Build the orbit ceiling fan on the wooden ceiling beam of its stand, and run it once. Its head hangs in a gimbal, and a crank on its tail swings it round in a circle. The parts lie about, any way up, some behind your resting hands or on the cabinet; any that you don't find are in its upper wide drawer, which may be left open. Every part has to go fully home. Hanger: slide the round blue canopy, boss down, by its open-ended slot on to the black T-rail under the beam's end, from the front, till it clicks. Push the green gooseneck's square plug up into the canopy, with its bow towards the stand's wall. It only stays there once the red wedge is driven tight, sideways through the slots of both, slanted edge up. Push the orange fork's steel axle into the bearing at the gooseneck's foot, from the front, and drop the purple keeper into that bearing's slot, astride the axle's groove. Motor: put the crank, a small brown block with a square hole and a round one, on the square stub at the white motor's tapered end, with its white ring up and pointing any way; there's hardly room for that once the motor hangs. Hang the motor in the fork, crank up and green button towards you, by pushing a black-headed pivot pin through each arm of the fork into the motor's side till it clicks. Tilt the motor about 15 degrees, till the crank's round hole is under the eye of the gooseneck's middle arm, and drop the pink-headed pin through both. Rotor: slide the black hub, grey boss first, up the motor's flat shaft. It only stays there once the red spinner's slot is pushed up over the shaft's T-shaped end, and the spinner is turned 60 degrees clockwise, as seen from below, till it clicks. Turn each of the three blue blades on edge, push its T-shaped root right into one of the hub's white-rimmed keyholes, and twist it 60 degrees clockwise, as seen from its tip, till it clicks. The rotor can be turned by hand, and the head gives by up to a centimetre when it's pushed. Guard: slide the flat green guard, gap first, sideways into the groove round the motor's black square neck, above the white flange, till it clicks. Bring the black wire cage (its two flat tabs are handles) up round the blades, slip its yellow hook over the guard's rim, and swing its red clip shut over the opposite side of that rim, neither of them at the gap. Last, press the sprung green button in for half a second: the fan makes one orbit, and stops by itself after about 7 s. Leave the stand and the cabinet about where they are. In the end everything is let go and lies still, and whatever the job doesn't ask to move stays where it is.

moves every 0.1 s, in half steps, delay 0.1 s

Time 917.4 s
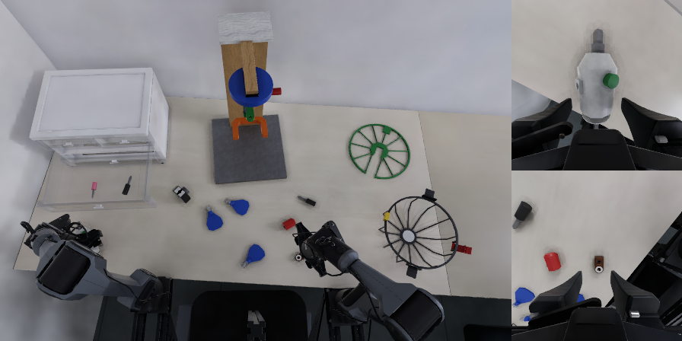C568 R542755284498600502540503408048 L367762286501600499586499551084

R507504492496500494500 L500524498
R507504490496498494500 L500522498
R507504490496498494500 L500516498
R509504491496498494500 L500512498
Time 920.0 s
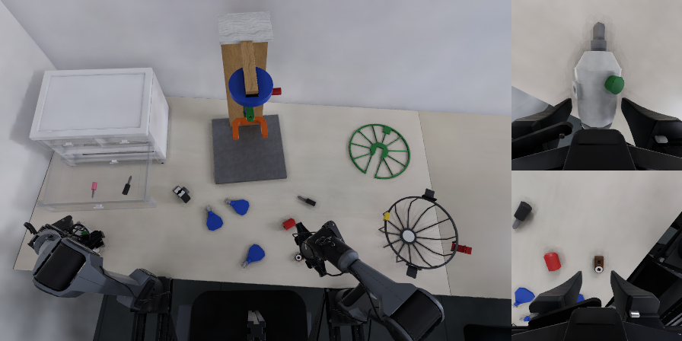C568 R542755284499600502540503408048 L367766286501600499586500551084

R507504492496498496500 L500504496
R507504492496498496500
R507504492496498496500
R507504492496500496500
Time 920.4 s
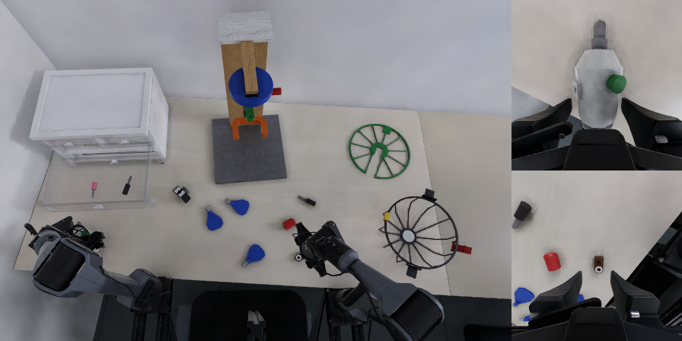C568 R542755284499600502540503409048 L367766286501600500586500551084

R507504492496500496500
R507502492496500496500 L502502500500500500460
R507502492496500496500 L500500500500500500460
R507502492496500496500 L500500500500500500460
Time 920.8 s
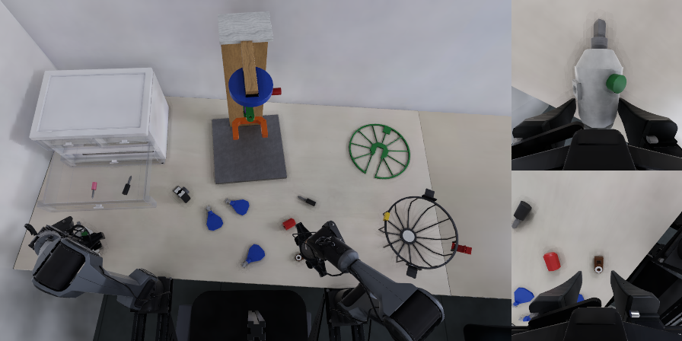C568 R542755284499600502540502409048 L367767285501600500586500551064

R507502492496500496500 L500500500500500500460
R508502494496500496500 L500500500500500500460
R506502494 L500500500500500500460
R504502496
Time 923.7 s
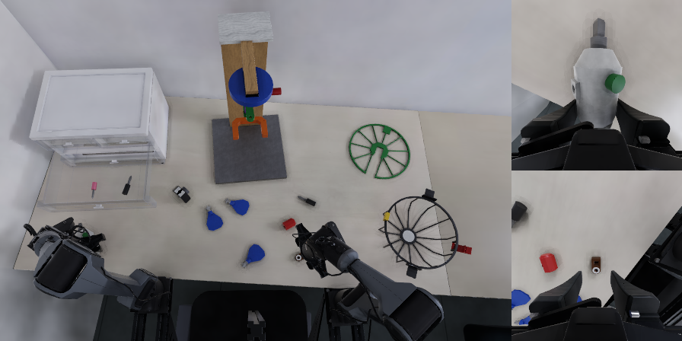C568 R543756283500600500540500409048 L369765284503600497587498549059

L487480511504498506490
L487480511504498506490
L485480511504498506490
L487480511504498506490
L487480511504498506490
L487480511504498506490
L487480511504498506490
L487480511504498506490
L489482509502498506490
L492488506
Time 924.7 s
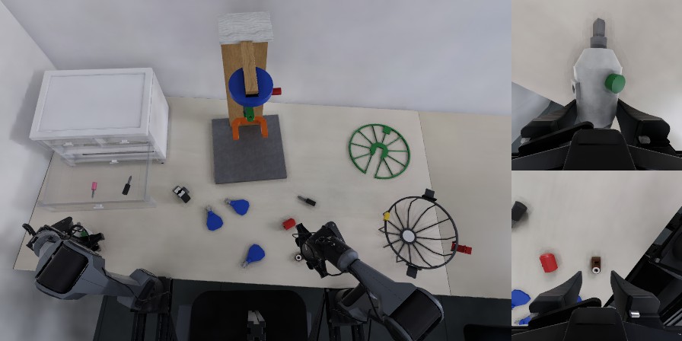C568 R543756283500600500540500409048 L368763285501600499587500550059

L496494504
L498498502
L498498502
L498498502
L498498502
L498498502
R503486520508486503500 L498472502
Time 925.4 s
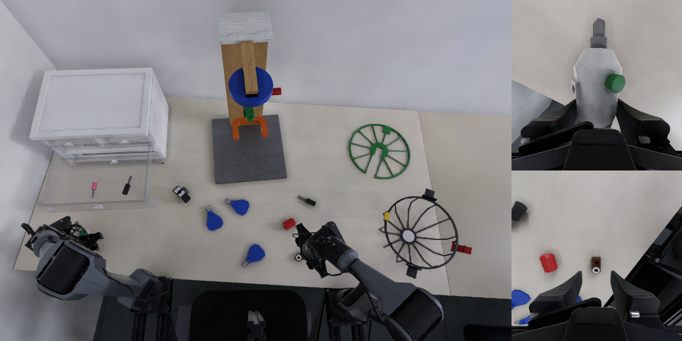C568 R543756283500600500540500409048 L368763285501600499586500550059

R504470540519474509500 L498446502
R507456552527466510500 L494424500502504506490
R506448560531462512500 L492414500505506512490
R503458550527472508500 L494436500505506510490
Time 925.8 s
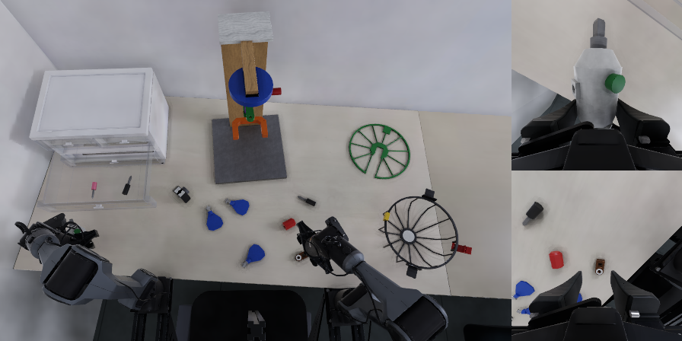C568 R544752287496600507553509416048 L367752285498600500586502550059

R505458548526474506500 L490436499507508514490
R505456546526476504500 L486430499507510518490
R507454550528472504500 L480422501509512521490
R509452550530472502500 L482416501509512523490
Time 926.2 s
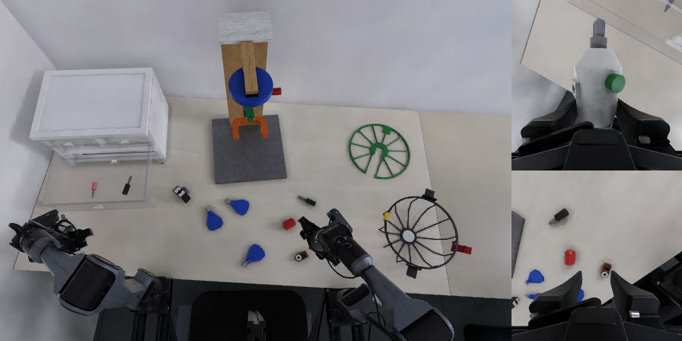C568 R546747291493599515563516424048 L366743286491600504588506547059

R511450549532474502500 L488412497510512525490
R511448549534474500500 L492410497510512527490
R506458540526482500500 L494438496507508520490
R513450541530478498500 L494432504507512524490
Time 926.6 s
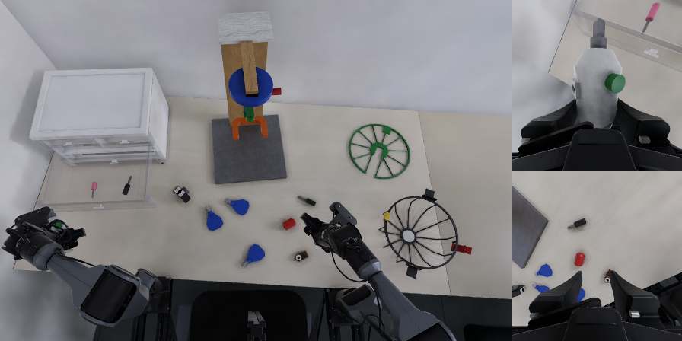C568 R548742297489596525573525436048 L364728285477597510589517541059

R521440549536472494500 L497416512510516529490
R527428552543468489500 L496408528512524535490
R529422552545466487500 L493408543514528539490
R523440541535476490500 L490440535510520527490
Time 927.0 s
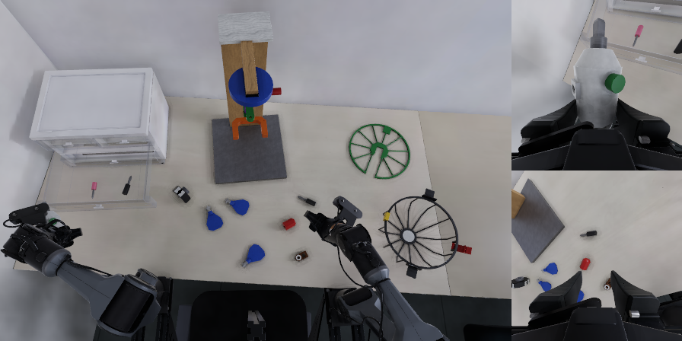C568 R551735301488593536581530450048 L365717287466593517590526535059

R512458529524486495500 L487466523507512518490
R503474520516494499500 L485482513505504512490
R499478518512498501500 L485484511505502510490
R499478516512498501500 L485484511505502510490
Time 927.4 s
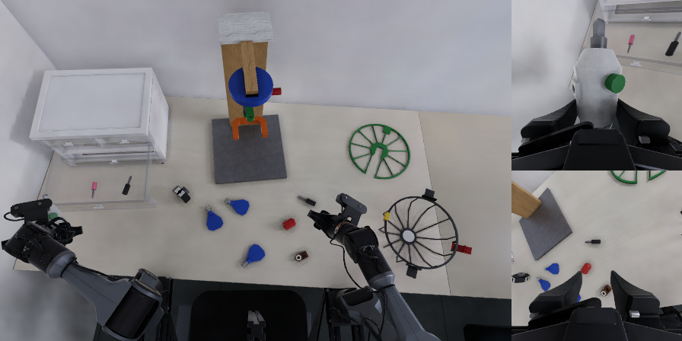C568 R554732304488590542586530459048 L366713289463590521591531529059

R499478516512500501500 L483486511505500510490
R499478516512500501500 L483484511505500510490
R499478516512500503500 L483484509505500510490
R499478516512500501500 L483486509507500510490
R499478516512500501500 L483486509507500510490
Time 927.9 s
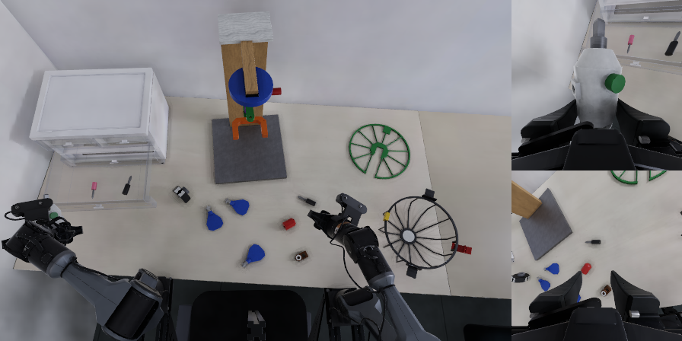C568 R554732304489590542586530459048 L366713289462590521591531529059

R497478516512500503500 L483486509505500510490
R499478516512500501500 L485486509504500508490
R497478516512500501500 L485486509506500508490
R497480516512500503500 L485486509506500508490
R499480516512500503500 L485486509505500510490
R499480516512498501500 L485486509505500510490
R497480516510498501500 L485486509506500508490
R499480516510498501500 L485486509506500508490
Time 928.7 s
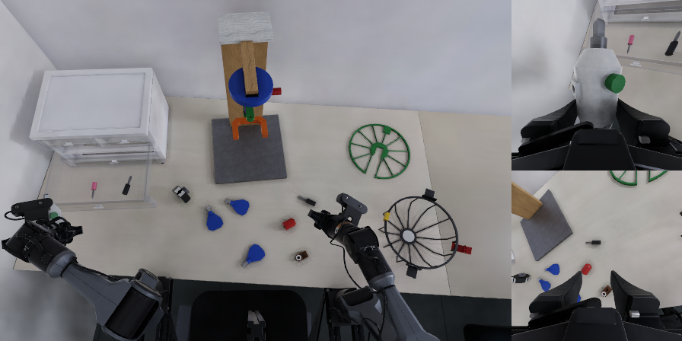C568 R554732304489590543586530459048 L366713289462590521591531528059

R497480514510498501500 L485486509504500508490
R499480514510500501500 L485486509504500508490
R499482514510500501500 L485486509506500508490
R497482514510500503500 L485486509506500508490
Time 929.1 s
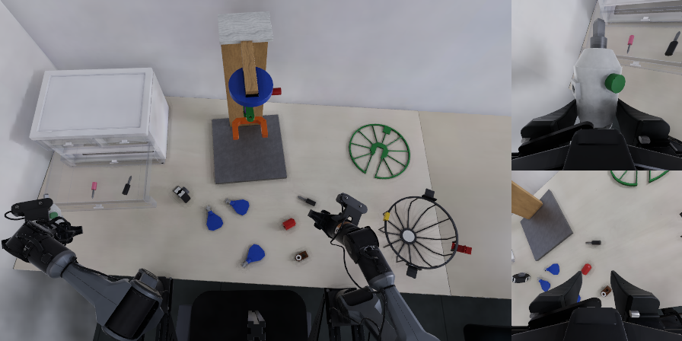C568 R554731304488590543586530460048 L365713290462590521591531528059

R497480514510500503500 L485486509504500508490
R497480514510500503500 L485486509504500508490
R499480514510500501500 L485486509506500508490
R499480514510500501500 L485486509506498508490
R497480514510500501500 L485486509504500508490
R497482514510500503500 L485486509504500508490
R497482514510500503500 L485486509506500508490
R497480514510500501500 L485488509504498508490
R499480514510500501500 L485488509504500508490
R497480514510500503500 L485488509506498508490
R511460523522490495500 L480474535509510517490
R522440531531482488500 L478460564514522525490
R520444529529482490500 L478462558512520525490
R522442529531482486500 L478466569514522525490
R524438527533482484500 L481472583513526523490
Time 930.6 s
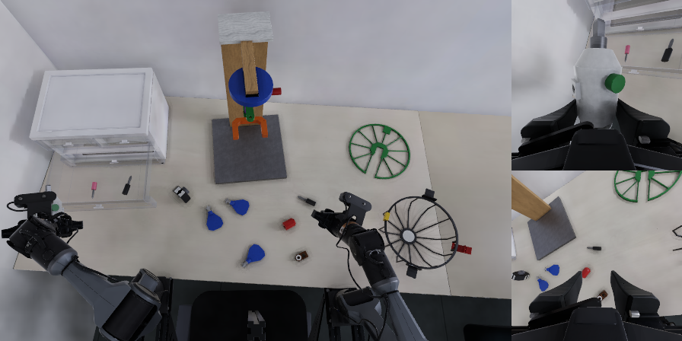C568 R557727306490586550591528470048 L365710297458586528590537520059

R524436527533484484500 L481476585513526523490
R526434526533484482500 L486478591513528523490
R528434524533482480500 L492476595515528523490
R529432522533482478500 L496476596515528521490
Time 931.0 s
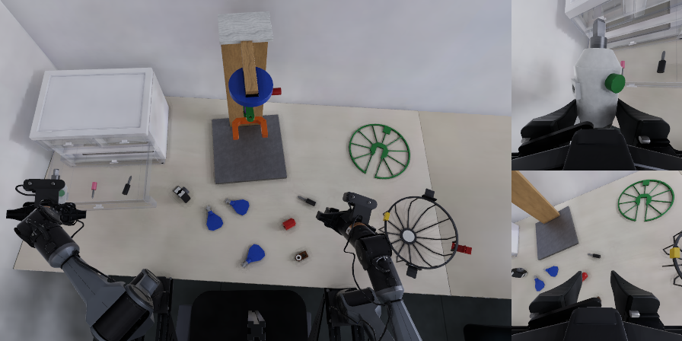C568 R561720308492581559596523482048 L366709309457581539590544508059

R529432520533484476500 L504476598517528521490
R527432516533486478500 L510476600519528521490
R527430516533486478500 L514474601519528521490
R531430514532486474500 L520474599519528521490
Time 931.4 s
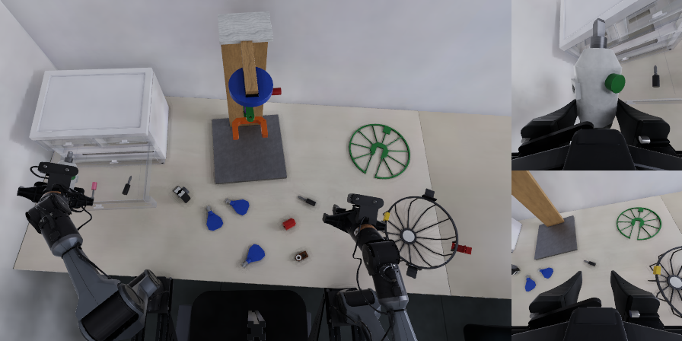C568 R565714309495575566599514491048 L369708322458577549587549497059

R529430510530488472500 L526474597521528519490
R527432508530488474500 L530472594521528519490
R521444509525492480500 L518474571519518515490
R503470510514498495500 L524474569519518513490
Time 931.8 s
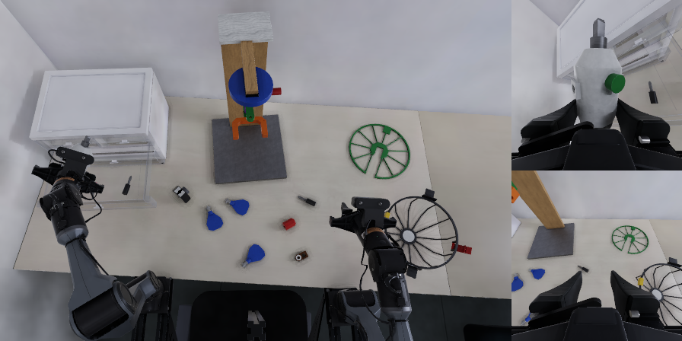C568 R570708309500568573600500500048 L376707336463570561582556486059

R487492511505504512500 L533474574521520513490
R477504511499508522500 L541472584523524513490
R483502511501506516500 L528474566521518511490
R479512509495508518500 L534472564521518511490
